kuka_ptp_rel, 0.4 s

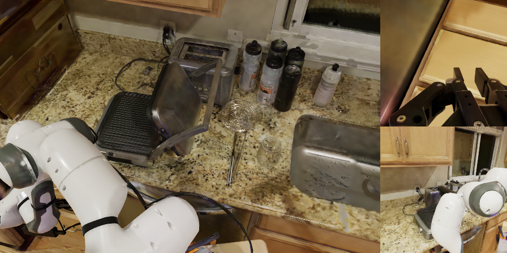R joints 36 72 13 -92 -86 126 132, 454 331 -189, 50 -43 -75, 33 90 -29, 23. Camera -251 -59 1046, 64 -8 -77, -13 -99 0

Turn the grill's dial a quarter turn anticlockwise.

PTP_REL {A1 0.76, A2 -11.56, A3 0.87, A4 -10.21, A5 1.86, A6 -3.97, A7 -15.92}
GRIP(46.3)
